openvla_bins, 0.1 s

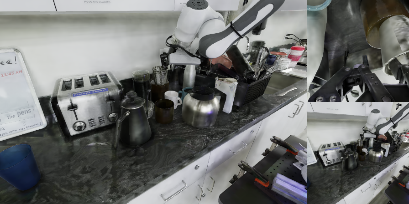R 86 -180 795, -17 45 88, -98 1 -20, 39. Camera 583, -3 -87 -50

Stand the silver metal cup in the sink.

128 128 128 128 128 128 1
